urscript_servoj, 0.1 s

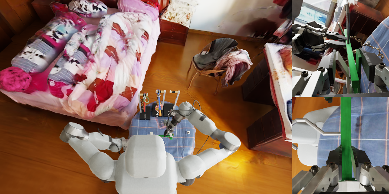R joints 4 31 -46 100 28 -40 -87, 307 -140 213, -42 44 -79, 90 7 -44, 16. L joints -18 -38 114 -117 20 -9 -43, 274 -45 226, 25 -96 -9, -43 -3 -90, 34. Camera -100 -13 1442, 53 2 -84, 2 -100 -1
servoj([0.0614, 0.5326, -0.8022, 1.7458, 0.4821, -0.6909, -1.5107]) # right
rq_move(214) # right
servoj([-0.3117, -0.6676, 1.9845, -2.0427, 0.3511, -0.1545, -0.7458]) # left
rq_move(170) # left

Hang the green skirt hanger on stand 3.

servoj([0.0610, 0.5326, -0.8023, 1.7455, 0.4823, -0.6900, -1.5106]) # right
rq_move(255) # right
servoj([-0.2932, -0.6764, 1.9844, -2.0293, 0.3582, -0.1493, -0.7561]) # left
rq_move(255) # left
